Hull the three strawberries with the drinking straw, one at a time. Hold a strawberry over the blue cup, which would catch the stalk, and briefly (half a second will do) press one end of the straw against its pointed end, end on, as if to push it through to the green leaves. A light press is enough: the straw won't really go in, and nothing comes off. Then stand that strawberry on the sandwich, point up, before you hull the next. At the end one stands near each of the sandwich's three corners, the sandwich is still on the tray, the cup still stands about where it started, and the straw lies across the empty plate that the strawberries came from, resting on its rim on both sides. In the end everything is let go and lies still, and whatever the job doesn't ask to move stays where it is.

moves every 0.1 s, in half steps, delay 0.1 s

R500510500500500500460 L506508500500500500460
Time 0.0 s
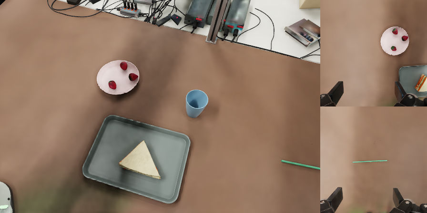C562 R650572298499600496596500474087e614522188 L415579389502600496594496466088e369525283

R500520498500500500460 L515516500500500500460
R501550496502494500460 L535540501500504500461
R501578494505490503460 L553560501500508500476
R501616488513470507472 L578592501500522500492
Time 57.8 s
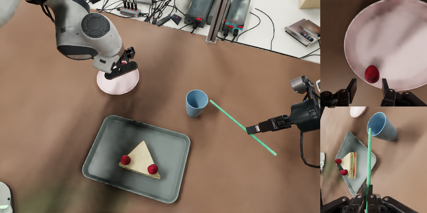C562 R567643309430571501568566533004e609529208 L461677400501591541407516466048e387548316

L501544513
L509550515
L513552516
L518546519
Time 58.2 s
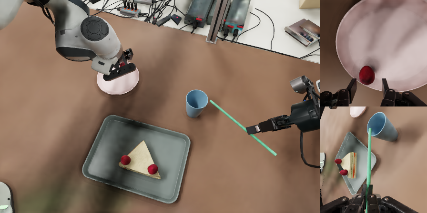C562 R567643309430571501568566533004e609529208 L459680400500591541407515465048e388549316

L521540522
L523532522
L521528522
L522524520
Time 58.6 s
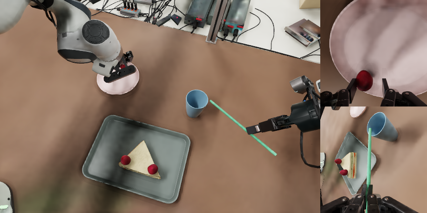C562 R567643309430571501568566533004e609529208 L458683401500591541407515465048e388551318

L520522518
L520520518
L521520516
L521520516
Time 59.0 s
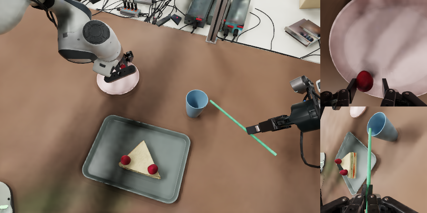C562 R567643309430571501568566533004e609529208 L459684402500591541407515465048e389552319

L517520515
L512516509
L507508506
hold
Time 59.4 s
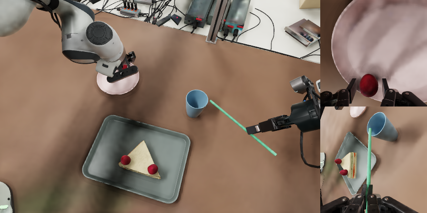C562 R567643309430571501568566533004e609529208 L461687403501591540407516466048e390554320

L500494500
L496492499
L497494497
L495494497
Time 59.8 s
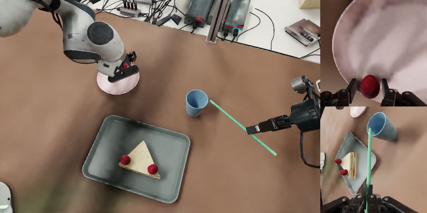C562 R567643309430571501568566533004e609529208 L461687404501591541408517466048e390555321

L495494497
L495494497
L495494497
L495494497
L495494497
L495496497501500502460
L495496495501500502460
L495498495501500502460
L495500495500498502468
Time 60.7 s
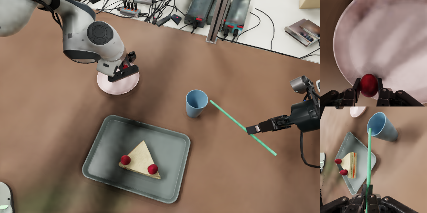C562 R567643309430571501568566533004e609529208 L461686404501591541407517466029e390554321

L495500497500498500471
L497500497500498500471
L498500500500498500471
hold
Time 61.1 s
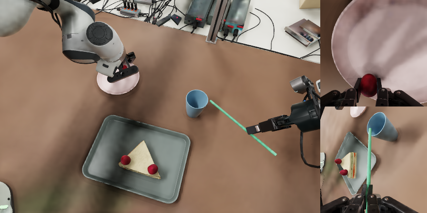C562 R567643309430571501568566533004e609529208 L461686403501591541408516466029e390554320

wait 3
L500490500
L500480498
L509456490
L518434480
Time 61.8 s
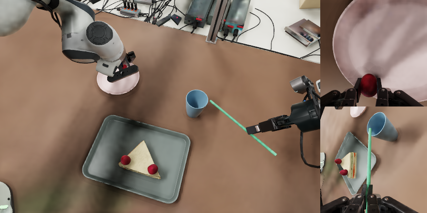C562 R567643309430571501568566533004e609529208 L461685404501591542408517466029e390553319

L551416455496498499490
L577408433490496498490
L604410413486492497490
L621418403483490494490
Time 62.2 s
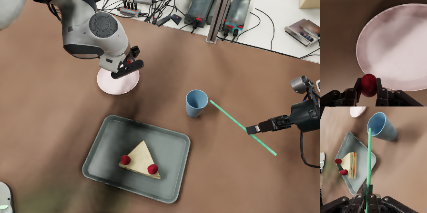C562 R567643309430571501568566533004e609529208 L470671397500591541409518462029e390548314

L635430400482488491490
L643440406480486489490
L648450412478484488490
L652458414477482486490
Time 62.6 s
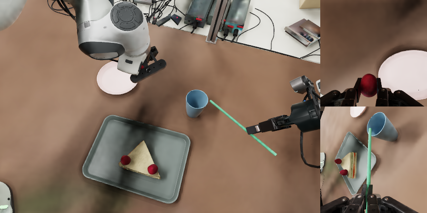C562 R567643309430571501568566533004e609529208 L487660383501593536412518456029e394545308

L658468414477482486490
L664480414475482485490
L667492412475482485490
L668502413475484485490
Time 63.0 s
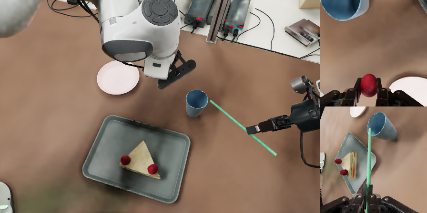C562 R567643309430571501568566533004e609529208 L507651367502595531417519448029e401547304

L656512420478488488490
L644520427480490491490
L620530440481492493490
L601538451483494494490
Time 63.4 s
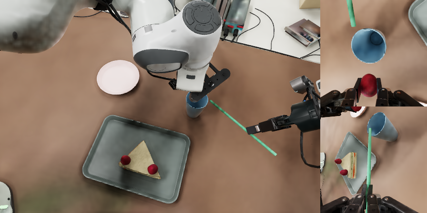C562 R567643309430571501568566533004e609529208 L529649352505596526421520442029e413555302

L574540469485496494490
L553540485487498495490
L533532498488498497490
L523522506490498498490
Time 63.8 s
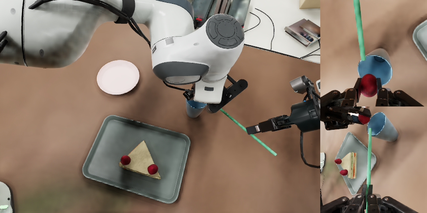C562 R567643309430571501568566533004e609529208 L536653347506597524421519441029e418561301

L518516509490498498490
L517514506490498498490
L516516504490498498490
L516518504490498498490
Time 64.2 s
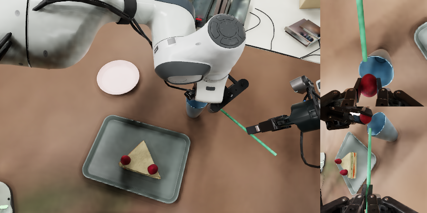C562 R567643309430571501568566533004e609529208 L537653347505597524422519441029e419563301

L516518502490500498490
L514512503493500496490
L512502503
L506494500
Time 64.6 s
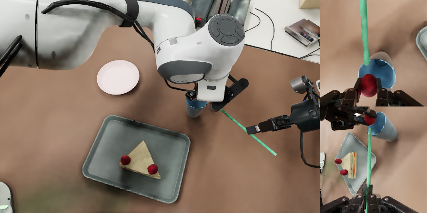C562 R567643309430571501568566533004e609529208 L538656348506598520423517439029e421565302

L503490497
L501492496
L497496497
L494498499
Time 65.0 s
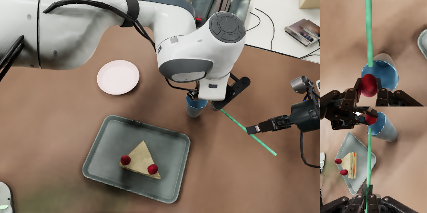C562 R567643309430571501568566533004e609529208 L539655348507598520422518439029e421566303

L494498500
L494498500
L494498500
L494498500
L494498500
L494498500
L494498499
L494498499
L495498497
L497498497
hold
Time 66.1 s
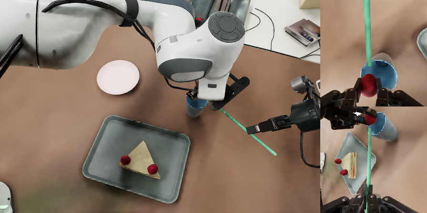C562 R567643309430571501568566533004e609529208 L539655348507598520422517440029e420565303

hold
hold
hold
hold
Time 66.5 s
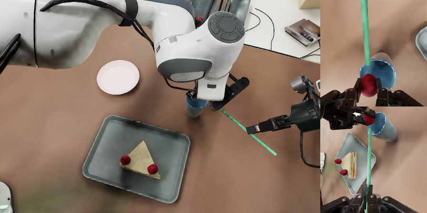C562 R567643309430571501568566533004e609529208 L538655347506598520422517440029e420565302

R495500505
R489500512
R483500518
R478502523
R475504525
R478506523
